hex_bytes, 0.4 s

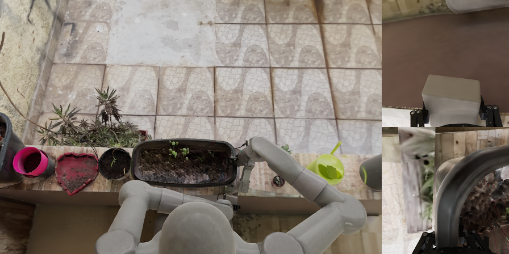R 190 1233 307, -24 97 0, -97 -24 4, 21. L 192 1374 145, 24 95 19, -96 22 15, 64. Camera 1398, 1 93 37, 100 -1 0

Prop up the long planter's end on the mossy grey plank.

8018197F18077FF7FEFFF8219197C47E17D974840D
